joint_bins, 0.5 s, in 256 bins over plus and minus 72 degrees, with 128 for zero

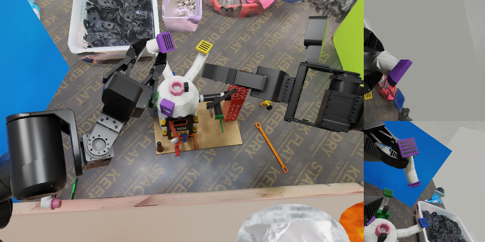R joints -111 -70 92 -118 -156 27 -11, 468 -57 417, 44 85 -28, 43 -48 -77, 53. L joints -60 43 -33 -139 82 59 54, 513 61 431, 93 -36 -3, -34 -87 -35, 26. Camera 146 3 873, 42 0 -91, 0 -100 0

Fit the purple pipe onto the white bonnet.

128 128 128 128 128 128 128 145 124 115 126 140 164 135 154 0
